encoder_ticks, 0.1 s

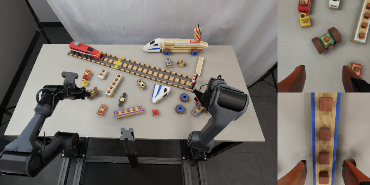R joints -26 98 -41 0 41 32, 229 -377 28, -2 0 -100, -78 -63 2, 51. L joints -5 56 -36 -3 46 5, 230 277 167, 50 -5 -86, -11 -99 0, 50. Camera -192 -49 903, 50 3 -86, 3 -100 -2
1754,3168,1581,2050,2517,2412,51,1989,2685,1634,2012,2572,2103,50

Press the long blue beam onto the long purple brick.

1759,3184,1590,2044,2489,2412,51,1989,2685,1634,2012,2572,2103,51
